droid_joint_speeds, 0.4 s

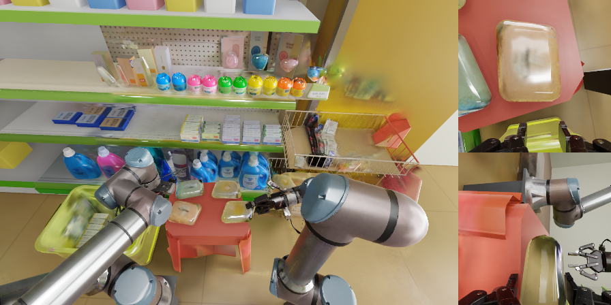R joints 71 -80 130 -73 -34 -69, 329 -58 480, -22 95 -23, -5 22 97, 56. L joints 64 -121 132 -101 -91 -105, 297 323 535, 0 0 -100, -98 18 0, 40. Camera -124 36 1320, 69 1 -72, 3 -100 2

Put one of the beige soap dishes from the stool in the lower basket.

[-0.12, -0.17, -0.17, 0.40, -0.11, -0.08, 0.82, 0.00, 0.00, 0.00, 0.00, 0.00, 0.00, 0.54]
